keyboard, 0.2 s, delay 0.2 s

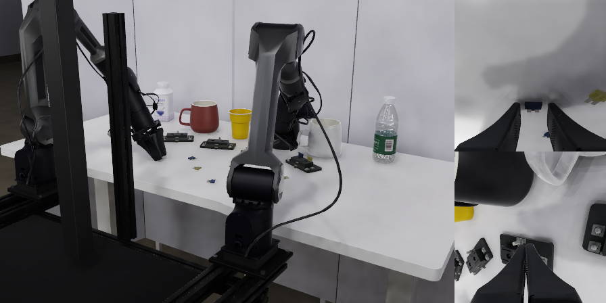R 128 447 1429, -14 77 63, 47 61 -64, 0. L -184 484 1421, 43 90 -13, 26 1 97, 27. Camera 500, 0 32 95, 100 0 0

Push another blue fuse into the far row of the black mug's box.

R> f7 s1 k1 j1 L> w1 x7
